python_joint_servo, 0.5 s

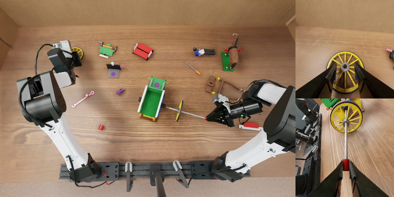R joints -28 114 57 -72 -40 -103, 212 -245 60, -12 79 -60, 82 -26 -51, 16. L joints 17 135 76 30 7 4, 571 415 35, 86 15 -48, 17 -99 0, 42. Camera 59 26 791, 32 0 -95, -2 -100 0
right.servo_j([-0.491, 1.989, 0.997, -1.263, -0.692, -1.797])
right.gripper.move(0.016)
left.servo_j([0.302, 2.358, 1.322, 0.524, 0.129, 0.077])
left.gripper.move(0.042)

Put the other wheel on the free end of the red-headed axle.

right.gripper.move(0.000)
left.servo_j([0.300, 2.388, 1.354, 0.507, 0.124, 0.076])
left.gripper.move(0.043)
